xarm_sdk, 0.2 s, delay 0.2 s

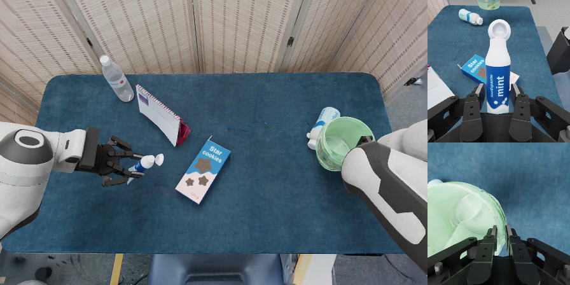R 439 -386 216, 16 1 -99, -99 -4 -16, 12. L 432 213 224, 3 -77 -64, -100 -3 0, 37. Camera 223 -8 896, 38 2 -92, 1 -100 -2
right.set_servo_cartesian([438.8, -385.8, 215.9, -170.7, 0.4, -87.8])
right.set_gripper_position(115)
left.set_servo_cartesian([432.4, 213.0, 223.9, 179.8, -50.2, -87.9])
left.set_gripper_position(374)

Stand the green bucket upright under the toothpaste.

right.set_servo_cartesian([418.2, -273.1, 215.3, -170.6, 0.2, -88.0])
right.set_gripper_position(3)
left.set_servo_cartesian([432.6, 213.0, 224.0, 179.9, -50.2, -87.9])
left.set_gripper_position(2)
